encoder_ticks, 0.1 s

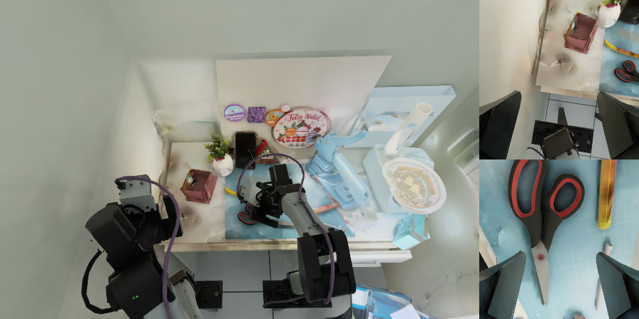R joints 9 84 46 -36 -22 -66, 264 -90 49, 19 41 -89, 97 -22 10, 80. L joints 36 44 87 -80 23 17, 141 204 352, 82 12 -56, 14 -99 0, 87. Camera -84 -14 985, 51 2 -86, -1 -100 -2
2153,2999,2569,1634,1794,1299,80,2456,2549,3040,1132,2304,2236,87

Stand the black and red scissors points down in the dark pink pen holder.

2158,2998,2568,1629,1794,1301,80,2456,2549,3040,1132,2304,2236,87
